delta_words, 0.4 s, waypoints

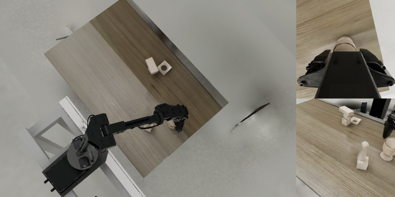R 96 1324 247, 0 100 1, 33 1 -94, 50. Camera 1396, 0 97 24, 100 0 0

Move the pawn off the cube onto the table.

R left 43 up 48 near 3 ccw 12 tipright 1 open 1
